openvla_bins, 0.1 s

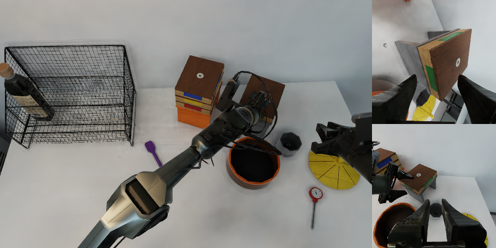R 339 9 625, -13 -46 88, 99 -13 7, 21. L 207 -36 774, 47 -16 87, 42 -82 -38, 69. Camera 792, 0 -50 -87

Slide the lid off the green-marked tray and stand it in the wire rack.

128 128 128 128 128 128 54 128 128 128 128 128 128 177
